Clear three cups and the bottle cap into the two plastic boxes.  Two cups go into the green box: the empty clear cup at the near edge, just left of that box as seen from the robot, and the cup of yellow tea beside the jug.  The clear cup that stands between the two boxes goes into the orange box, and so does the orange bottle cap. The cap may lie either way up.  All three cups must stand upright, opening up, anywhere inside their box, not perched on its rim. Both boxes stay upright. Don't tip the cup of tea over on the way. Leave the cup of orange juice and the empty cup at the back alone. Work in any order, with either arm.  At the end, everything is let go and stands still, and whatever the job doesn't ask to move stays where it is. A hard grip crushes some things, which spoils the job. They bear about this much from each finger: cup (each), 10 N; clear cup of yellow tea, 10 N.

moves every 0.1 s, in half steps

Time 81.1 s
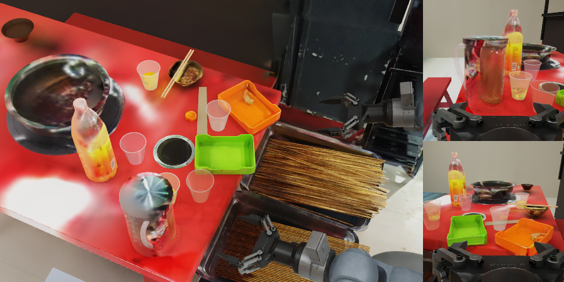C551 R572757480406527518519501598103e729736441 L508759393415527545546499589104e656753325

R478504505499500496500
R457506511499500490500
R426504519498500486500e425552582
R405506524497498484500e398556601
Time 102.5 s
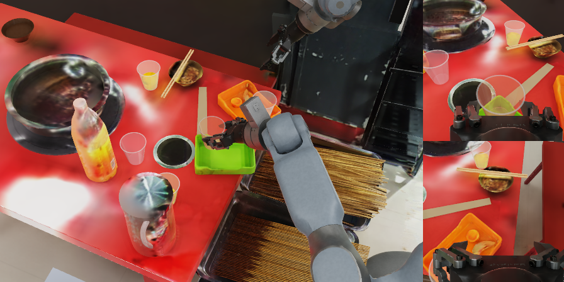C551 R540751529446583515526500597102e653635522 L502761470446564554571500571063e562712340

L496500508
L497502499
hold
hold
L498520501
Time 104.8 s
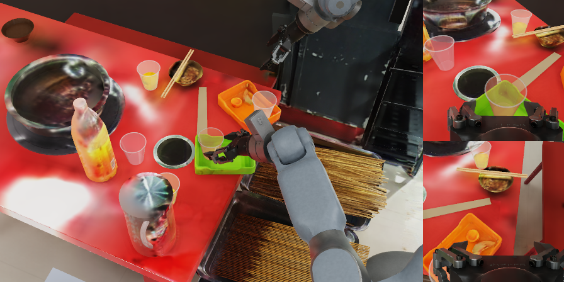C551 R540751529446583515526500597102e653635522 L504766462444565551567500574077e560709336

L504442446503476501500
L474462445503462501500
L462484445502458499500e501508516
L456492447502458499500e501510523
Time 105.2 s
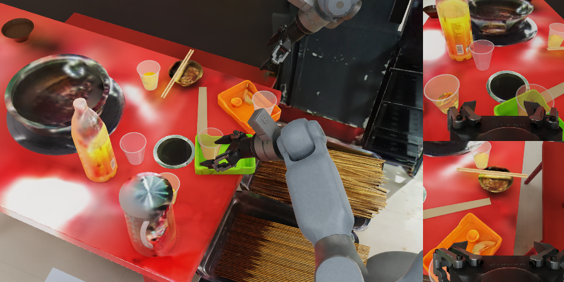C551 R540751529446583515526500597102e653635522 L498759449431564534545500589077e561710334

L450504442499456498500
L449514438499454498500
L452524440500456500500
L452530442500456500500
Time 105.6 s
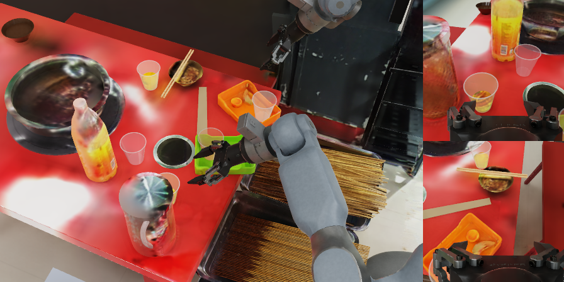C551 R540751529446583515526500597102e653635522 L487762437424564510514500599077e562713340

L465526456499468498500
L476518472499478498500
L487508485500488500500
L497504499
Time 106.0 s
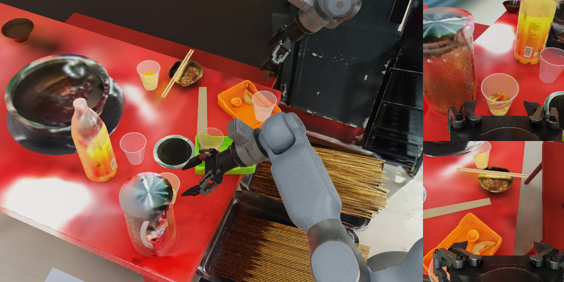C551 R540751529446583515526500597102e653635522 L483765431423564500500500600077e563714344

hold
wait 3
L484516503
L465532503
L456540495
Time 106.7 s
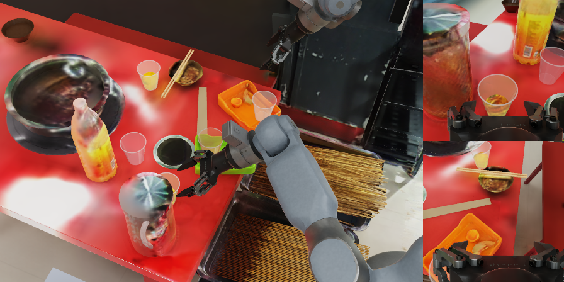C551 R540751529446583515526500597102e653635522 L480767432423564501500499600077e563714345

L456542493
L467532496500500500495
L477522495500500500495
L486512496500500500495
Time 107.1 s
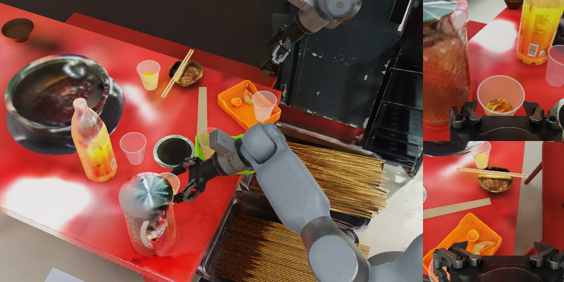C551 R540751529446583515526500597102e653635522 L472774431423564501500499600074e563715347

L494508500497500499495
L498504501498500501495
L501500502500500500495
L500498500500500500495
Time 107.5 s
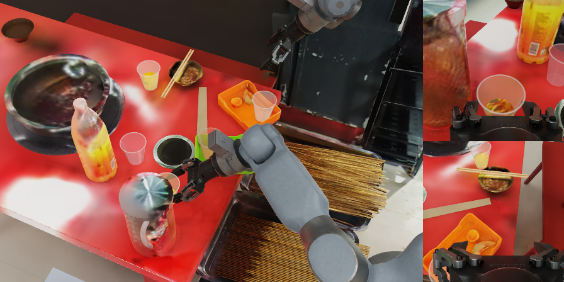C551 R540751529446583515526500597102e653635522 L472775432423564500500500600068e563715348

L500500500500500500495
L500500500500500500495
hold
hold
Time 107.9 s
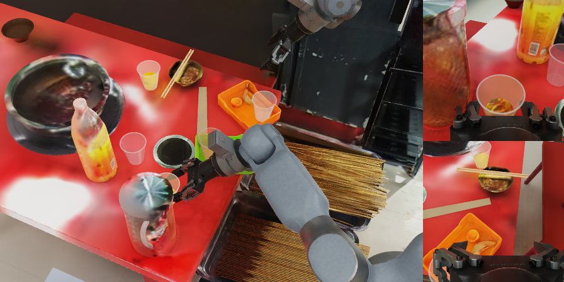C551 R540751529446583515526500597102e653635522 L472775432423564500500500600063e563715348

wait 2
L500474500
L500450500
L516424510501508502500
L535416518503516501500
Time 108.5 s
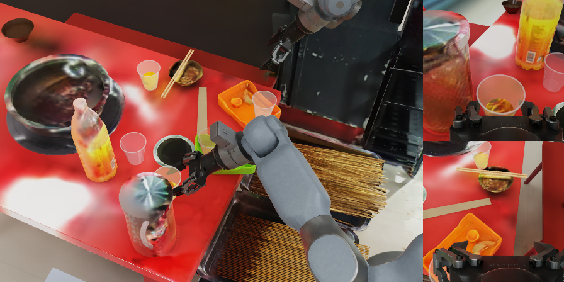C551 R540751529446583515526500597102e653635522 L474765432424565502503501600063e561712345

L565444532502528499500
L586472540503534501500
L599496540500538500500
L603502541500540500500
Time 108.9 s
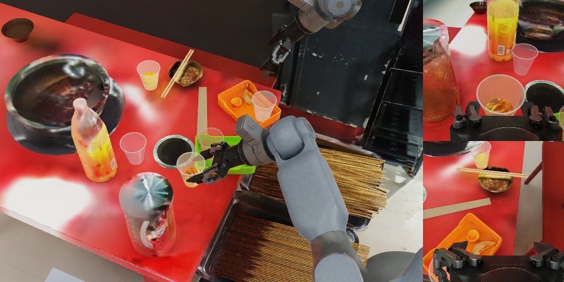C551 R540751529446583515526500597102e653635522 L491760438426565520526500596063e562711335

L597496543503538501500e516516457
L597498547500538500500e514516466
L591502557500538500500
L579498563503538501500
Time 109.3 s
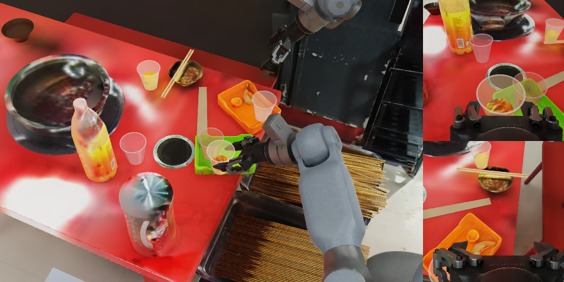C551 R540751529446583515526500597102e653635522 L509760449435564540552500586063e564713329

L570504568500536500500
L559502574500534500500
L542500566500526500500
L525502547500518500500
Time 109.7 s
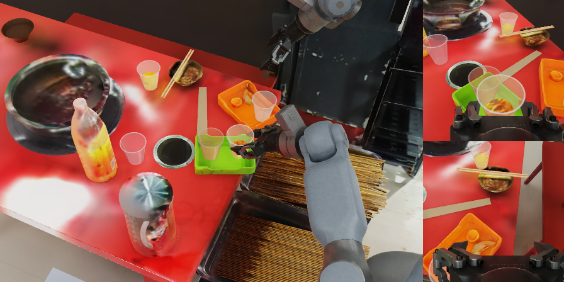C551 R540751529446583515526500597102e653635522 L521761463445565553569499572063e562712332

L507500523501508502500
L500500506e493488504
Le492488502
hold
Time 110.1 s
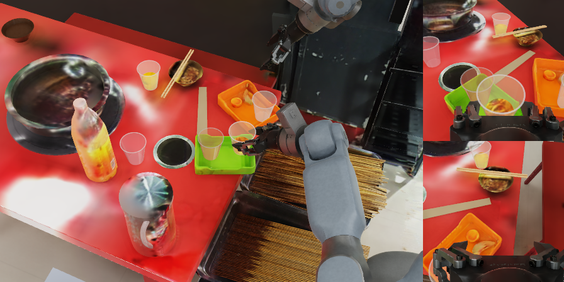C551 R540751529446583515526500597102e653635522 L522761465446564554571500571063e561710333

hold
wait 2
L497518499
L495538497
L499552496
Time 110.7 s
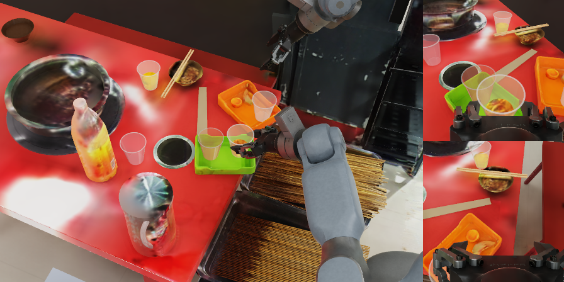C551 R540751529446583515526500597102e653635522 L521765464446564554571500571063e562711333

L501552497
L503538501
L503530501
L501518502
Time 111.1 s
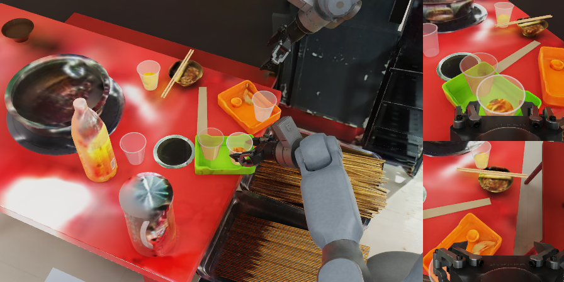C551 R540751529446583515526500597102e653635522 L520773464446564554570500571063e563713333

L503512501e495494504
L503506501500502500515e494490502
L501502502500502500515
L500502500500500500511
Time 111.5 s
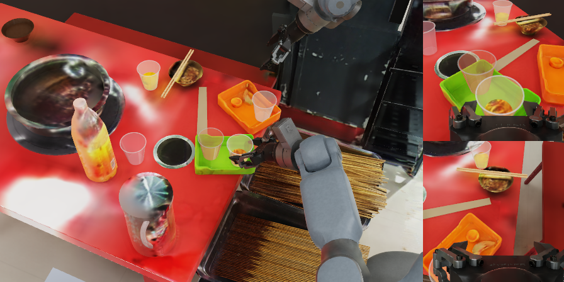C551 R540751529446583515526500597102e653635522 L521774464446564555571500571076e563712333

hold
hold
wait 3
L513484488
L524466476
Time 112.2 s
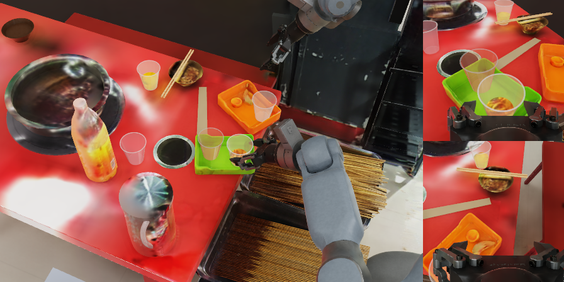C551 R540751529446583515526500597102e653635522 L522773462446565554570500571077e563712331

L540440466
L547422462
L552414458502502499526
L553414456502502499526
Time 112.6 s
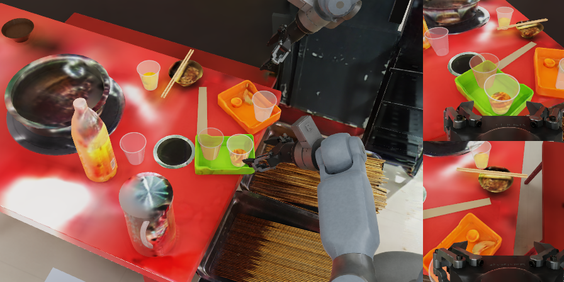C551 R540751529446583515526500597102e653635522 L530759452446565553570500572091e563708323

L540430466503504501518
L529450478503504501505
L515476489
L506488498
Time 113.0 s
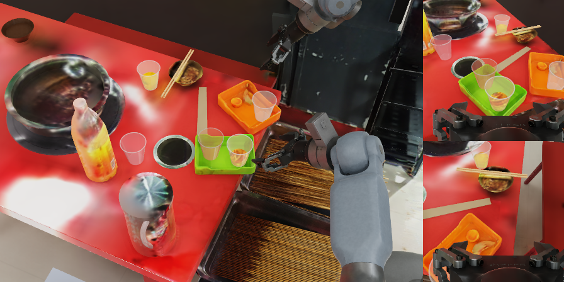C551 R540751529446583515526500597102e653635522 L535751448446564554571499571102e563705318

L502496499e494492502
hold
hold
hold
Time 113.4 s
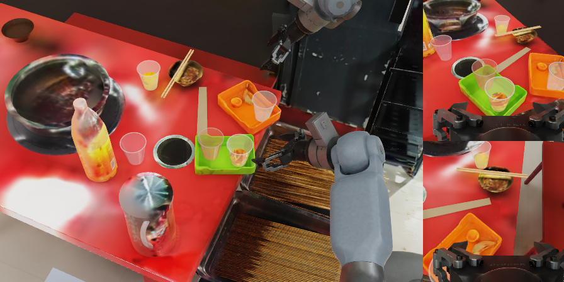C551 R540751529446583515526500597102e653635522 L535751448446564555571500571102e563704317

hold
hold
hold
hold
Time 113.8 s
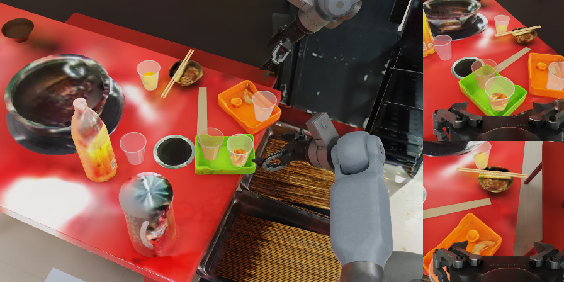C551 R540751529446583515526500597102e653635522 L535751448446564555571499570102e563704317

hold
hold
hold
hold
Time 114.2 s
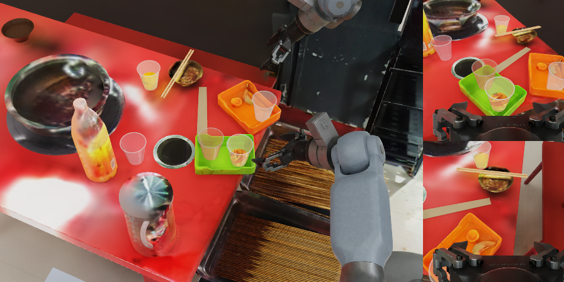C551 R540751529446583515526500597102e653635522 L535751448446564555571500570103e563704317

hold
hold
hold
hold
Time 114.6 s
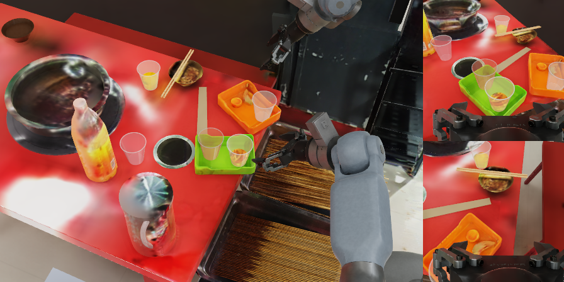C551 R540751529446583515526500597102e653635522 L535751448446564555571500570103e563704317

done
